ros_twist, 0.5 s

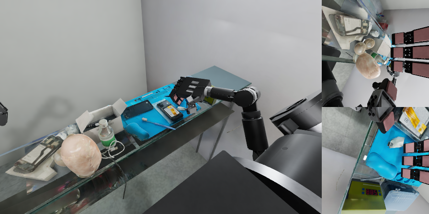R 527 -514 44, 24 62 -74, 81 -55 -20, 71, tips -27 91 161, -9 162 186, -15 186 163, -18 207 136. L 588 174 282, -59 -78 19, -74 62 26, 40, tips -20 -99 155, -32 -139 155, -37 -159 131, -36 -177 103. Base. Head -36 41. Camera 96 -37 595, 61 -43 -66, -58 -82 0

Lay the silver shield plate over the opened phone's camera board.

right_twist: {linear: {x: 0.008, y: 0.003, z: 0.001}, angular: {x: 0.00, y: 0.00, z: 0.14}}
right_gripper: {position: 0.070}
right_thumb: {thumb_x: 0.000, thumb_y: 0.000, thumb_z: 0.000}
right_index: {index_x: 0.000, index_y: 0.000, index_z: 0.000}
right_middle: {middle_x: 0.000, middle_y: 0.000, middle_z: 0.000}
right_ring: {ring_x: 0.000, ring_y: 0.000, ring_z: 0.000}
left_twist: {linear: {x: 0.000, y: 0.000, z: 0.000}, angular: {x: 0.00, y: 0.00, z: 0.00}}
left_gripper: {position: 0.039}
left_thumb: {thumb_x: 0.000, thumb_y: 0.000, thumb_z: 0.000}
left_index: {index_x: 0.000, index_y: 0.000, index_z: 0.000}
left_middle: {middle_x: 0.000, middle_y: 0.000, middle_z: 0.000}
left_ring: {ring_x: 0.000, ring_y: 0.000, ring_z: 0.000}
cmd_vel: {linear: {x: 0.000, y: 0.000}, angular: {z: 0.000}}
head: {pan: 0.00, tilt: 0.00}
